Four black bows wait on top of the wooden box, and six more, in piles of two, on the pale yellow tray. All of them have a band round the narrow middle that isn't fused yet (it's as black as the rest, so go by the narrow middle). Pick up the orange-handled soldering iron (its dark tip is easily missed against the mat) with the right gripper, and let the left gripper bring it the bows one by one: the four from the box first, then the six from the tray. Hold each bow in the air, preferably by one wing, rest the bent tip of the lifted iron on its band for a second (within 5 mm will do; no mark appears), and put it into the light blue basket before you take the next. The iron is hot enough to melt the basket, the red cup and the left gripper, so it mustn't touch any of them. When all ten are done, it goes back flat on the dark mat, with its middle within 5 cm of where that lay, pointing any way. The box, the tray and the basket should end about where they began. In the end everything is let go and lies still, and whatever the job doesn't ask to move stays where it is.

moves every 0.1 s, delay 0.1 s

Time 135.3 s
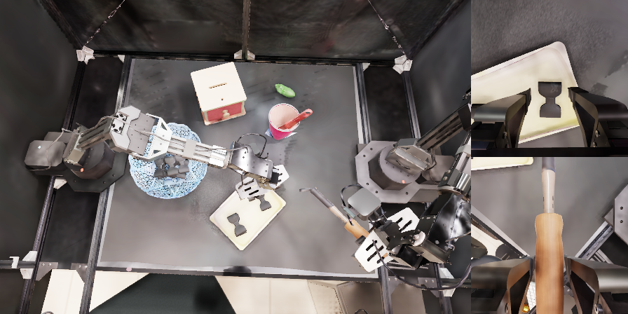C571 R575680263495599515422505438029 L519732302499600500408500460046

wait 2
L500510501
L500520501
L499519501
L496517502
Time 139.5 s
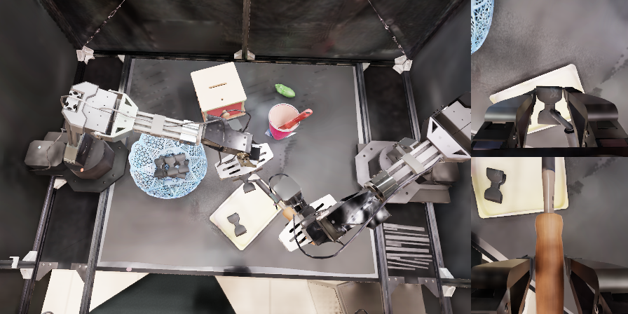C571 R540694273495599514422505438029 L506712311499600500408500462032

hold
hold
hold
hold
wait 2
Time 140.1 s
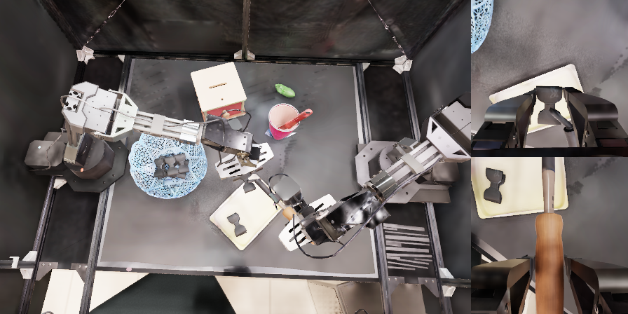C571 R540694273495599514422505438029 L506712311500600500408500462032

hold
hold
hold
hold
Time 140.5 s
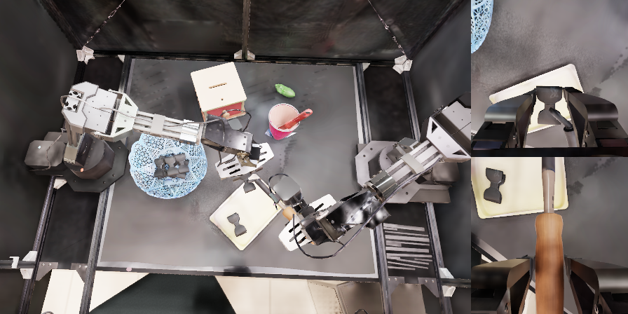C571 R540694273495599514422505438029 L506712311500600500408500462032

hold
R510489492 L486499503500502500490
R521479485 L473498507
R532475481 L450499515500504501490
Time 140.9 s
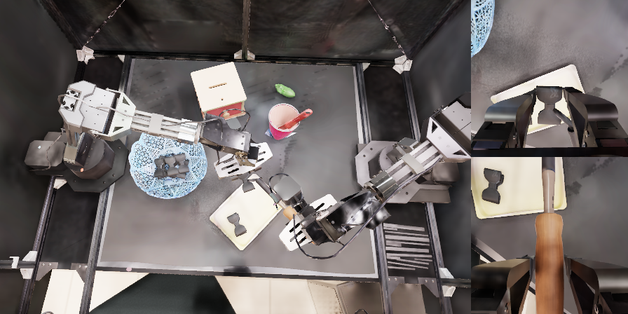C571 R543694273497599516422508439029 L503711312501600500407501464032

R538474480 L435500521500505501490
R526481488497500501490 L426502524500505501490
R514491495 L423503525500505502490
R505496500 L422505524501505503490
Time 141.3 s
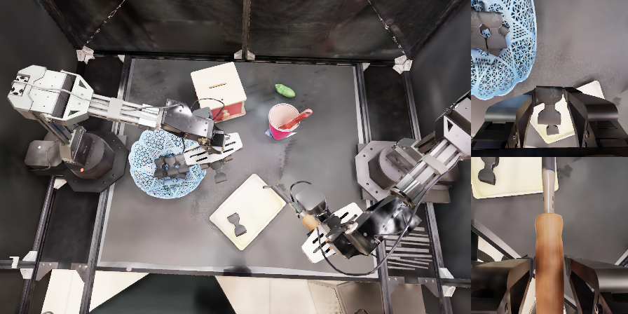C571 R551688267496599515422506437029 L480708320503600500404503471032

R503497501 L422506524501505503490
R502497501 L426516522500505503490
R502497501 L430525521500505504490
R501497500 L450543514500503505490
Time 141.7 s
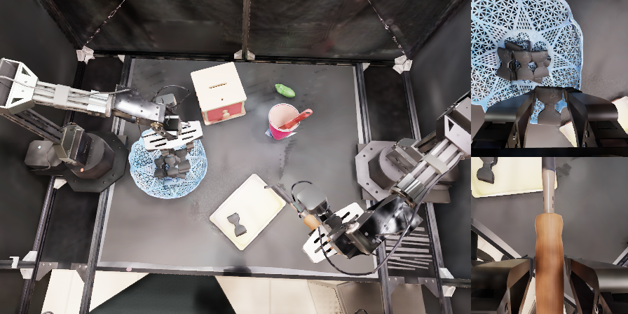C571 R552687268496599514422506438029 L456708328504600500403504478032

L468557508500501505490
L483559503500500505490
L488556501500500505490
L490539500500500505490
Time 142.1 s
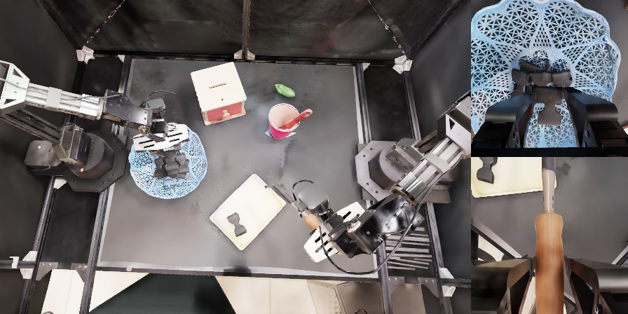C571 R552687268496599514422505438029 L450723330505600500402505479032

L490524500500500505490
L490515500500500506490
L489513500500500506490
L490512500500500506490
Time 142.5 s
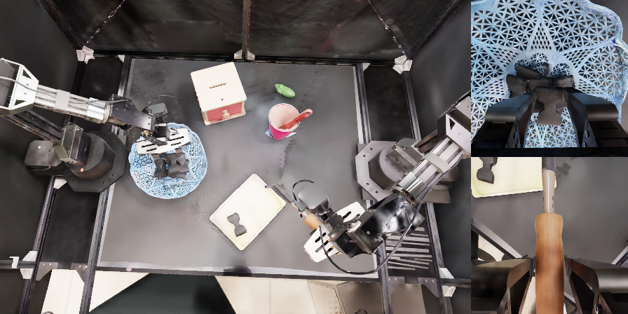C571 R552687268496599514422505438029 L450726330505600500402505479032

L490512500500500506490
L492509500500500504490
L494506500
L497503500
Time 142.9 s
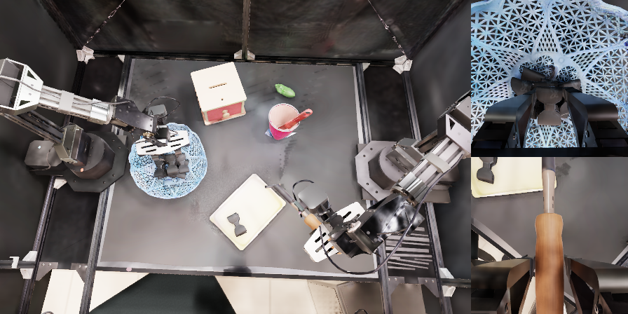C571 R552687268496599514422505438029 L448729330501600500402501479032

hold
hold
hold
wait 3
L500500500500500500515
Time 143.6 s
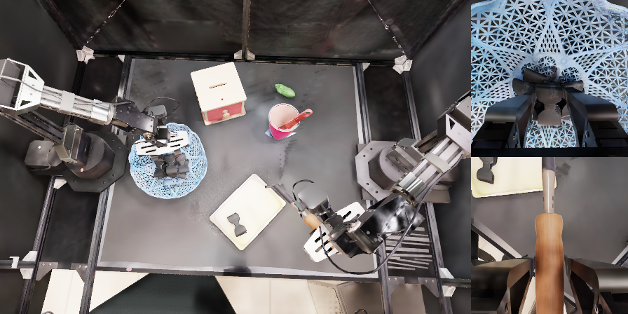C571 R552687268496599514422505438029 L448729330500600500402500479032

L500500501500499500515
L500500501500499500511
hold
hold
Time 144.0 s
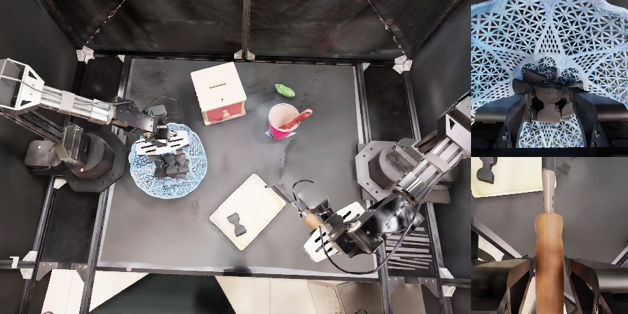C571 R552687268496599514422505438029 L448729331500600500402500479045

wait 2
L500482500
L500465499
L512445492500499499500
L523434484500497498500
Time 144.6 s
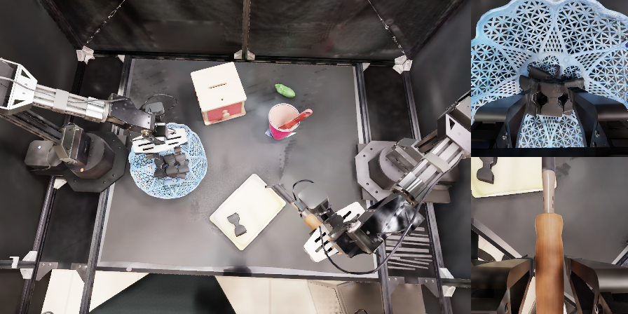C571 R552687268496599514422505438029 L447721331498600500403499477045

L540451467500495498500
L552472453500494498500
L560490445500494498500
L561497443500493499500
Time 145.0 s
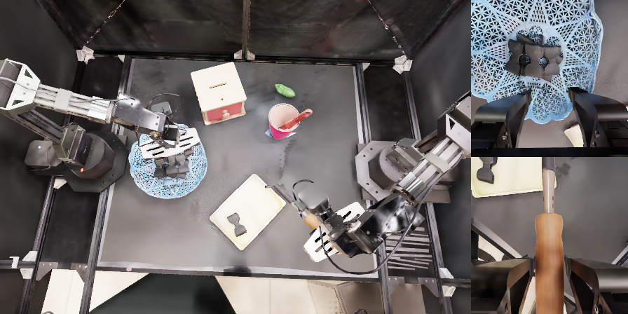C571 R552687268496599514422505438029 L463710317499600501405499468045

L561499443500493499500
L561499443500493498500
L560501443499493498500
L560503443499493498500
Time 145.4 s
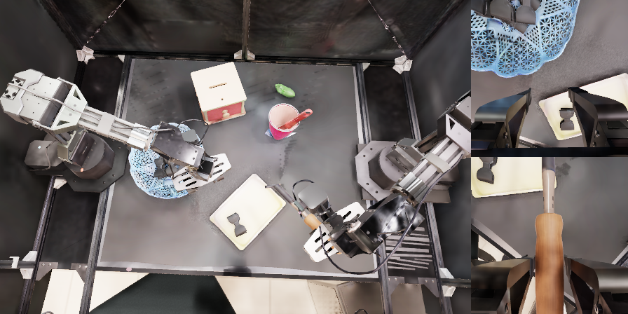C571 R552687268496599514422505438029 L483712299498600501410499457045

L548519453499495498500
L537533461499497498500
L524537474499499497500
L516534482499500497500
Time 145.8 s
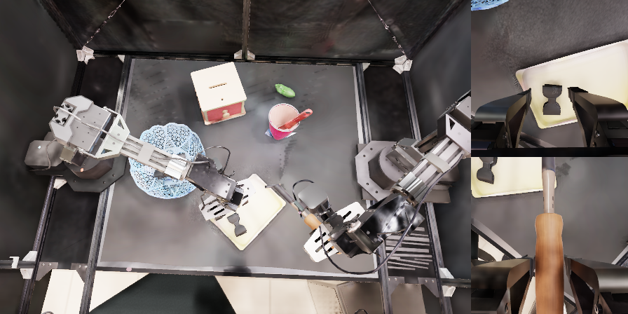C571 R552687268496599514422505438029 L496725287497600502413498452045

L510516487498501497500
L506501490498501497500
L504491491498501497500
L504489492499501497500
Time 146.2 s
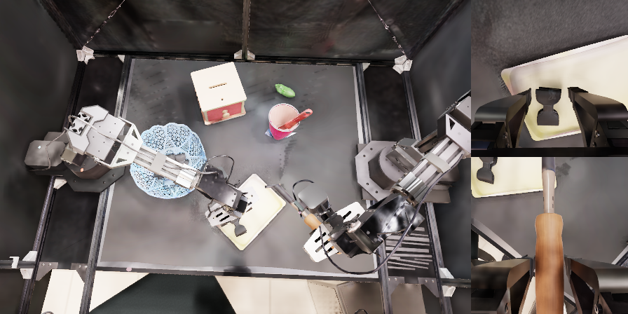C571 R552687268496599514422505438029 L498732285498600501413499451045

L503489492
L503490492
L503490493
L502492495
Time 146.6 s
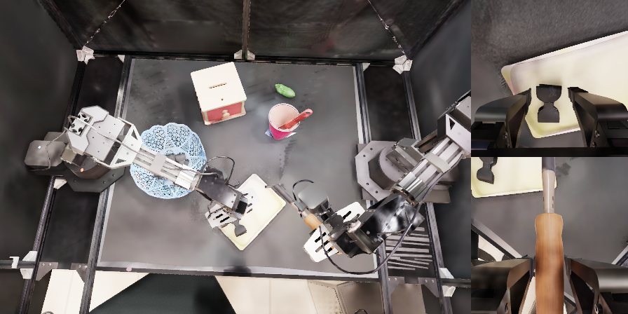C571 R552687268496599514422505438029 L498731284499600501412499452045

L502493498
L502493500
L502494499
L501497500
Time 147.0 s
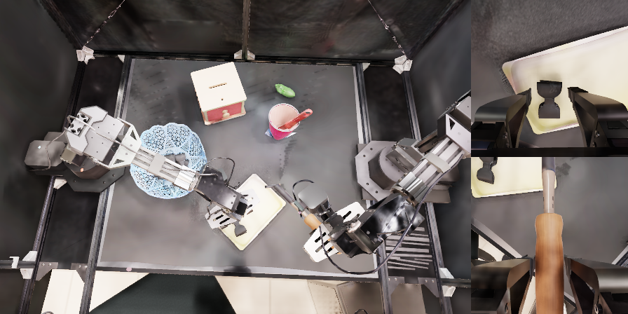C571 R552687268496599514422505438029 L499730283500600501412500452045

hold
hold
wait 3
L499511500
L499521500
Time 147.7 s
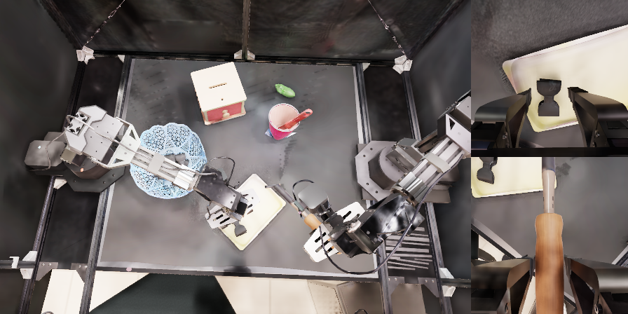C571 R552687268496599514422505438029 L499730283501600500412501452045

L497520500
L494518501
L493515502501500503500
L493515502501500504500
